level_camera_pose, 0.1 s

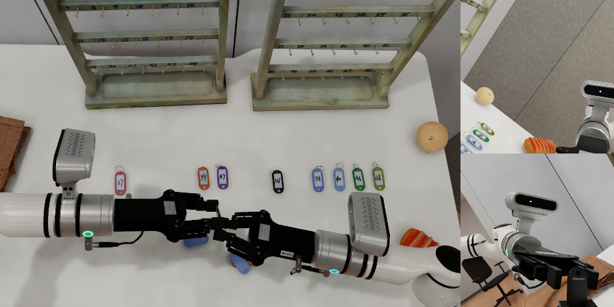R 17 646 129, -98 0 19, 17 50 85, 20. L 1 620 145, 98 21 6, 18 -61 -77, 36. Camera 866, 4 93 36, 100 -4 0
R504662282402500519517550585020 L500655286598521506518439423036

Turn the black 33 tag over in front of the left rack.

R504662282402500519517550585015 L502655286598521506518439423031
